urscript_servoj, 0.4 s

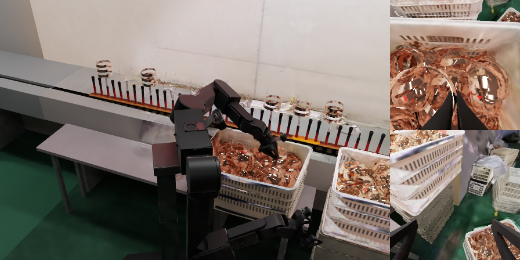R joints 2 5 -2 -112 -5 -1 41, 557 -239 279, 93 -3 -36, -3 -100 0, 99. L joints 67 -56 -90 121 74 34 -44, 534 184 319, 50 -30 -82, -54 -84 -2, 5. Torso joints 40. Base. Camera -40 -1136 1425, 11 82 -56, 99 -14 0
servoj([0.0319, 0.0881, -0.0403, -1.9549, -0.0849, -0.0225, 0.7234]) # right
rq_move(3) # right
servoj([1.1614, -0.9719, -1.5632, 2.1033, 1.2863, 0.5887, -0.7703]) # left
rq_move(241) # left
set_torso([0.040])
set_base([0.000, 0.000, 0.0000])

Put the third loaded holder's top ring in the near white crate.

servoj([1.0565, -0.9248, -1.6255, 2.0605, 1.2168, 0.5787, -0.6616]) # left
rq_move(255) # left
set_base([0.000, 0.000, 0.0007])
